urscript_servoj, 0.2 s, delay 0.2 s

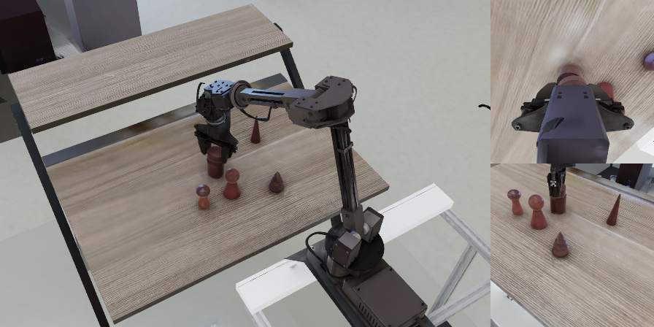R joints 16 17 9 2 63 76, 337 93 65, 0 0 -100, -88 -47 0, 39. Camera -343 456 865, 57 -37 -74, -53 -85 2
servoj([0.2750, 0.2979, 0.1498, 0.0429, 1.1039, 1.3308])
rq_move(57)

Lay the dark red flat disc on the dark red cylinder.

servoj([0.2791, 0.3137, 0.1635, 0.0434, 1.0773, 1.3317])
rq_move(0)
